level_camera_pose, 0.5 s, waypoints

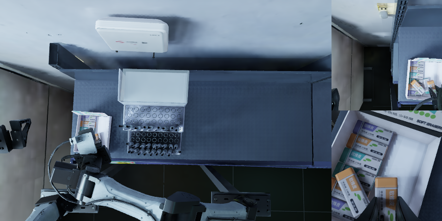R -257 845 -48, -14 83 54, 96 -1 28, 19. L -408 599 15, 0 89 46, 100 0 0, 98. Camera 900, -2 100 8, 100 2 0
R436711238486583554596499528019 L398650254500589546600500500098

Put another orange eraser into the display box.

R436713237486582555596498528032
